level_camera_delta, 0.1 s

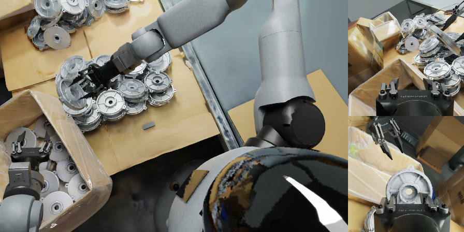R -321 738 320, -85 43 -31, -51 -51 69, 48. L -430 737 181, -29 54 79, 93 36 10, 57. Camera 1026, 0 95 31, 100 0 0

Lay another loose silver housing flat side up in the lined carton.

R497490498497500509485 L528481509508494485501
